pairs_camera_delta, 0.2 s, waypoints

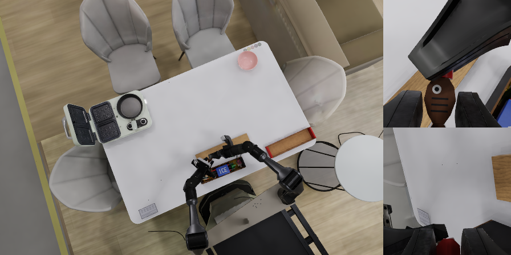R 120 160 1340, -83 25 49, 52 8 85, 16. L 99 194 1341, 54 -50 68, 81 53 -25, 20. Camera 1497, -1 -15 -99

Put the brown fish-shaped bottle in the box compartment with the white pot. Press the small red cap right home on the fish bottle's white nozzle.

R: position x=+1 y=-2 z=-1 rotation rx=-0.6 ry=-0.2 rz=-0.5 grip=-3 | L: position x=+0 y=+0 z=-1 rotation rx=+0.3 ry=+0.1 rz=+0.1 grip=-5
